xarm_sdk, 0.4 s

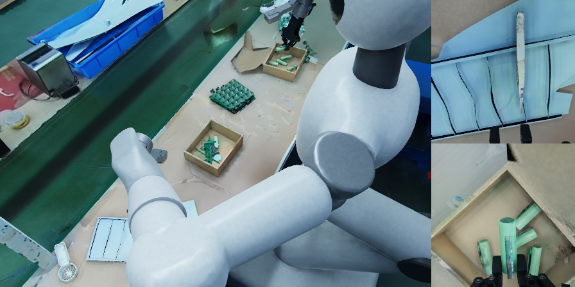R 318 -517 113, 12 18 -98, 82 -57 0, 13. L 361 349 99, -6 17 -98, -94 -34 0, 19. Camera 33 557 933, 29 -51 -81, -87 -49 0
right.set_servo_cartesian([317.9, -516.7, 112.8, -179.7, -12.5, 55.1])
right.set_gripper_position(159)
left.set_servo_cartesian([360.5, 348.6, 98.6, 179.9, 10.3, -70.2])
left.set_gripper_position(233)

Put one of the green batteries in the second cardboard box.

right.set_servo_cartesian([313.7, -541.4, 112.2, -179.7, -12.1, 55.0])
right.set_gripper_position(72)
left.set_servo_cartesian([360.6, 348.6, 98.7, 179.9, 10.4, -70.2])
left.set_gripper_position(238)
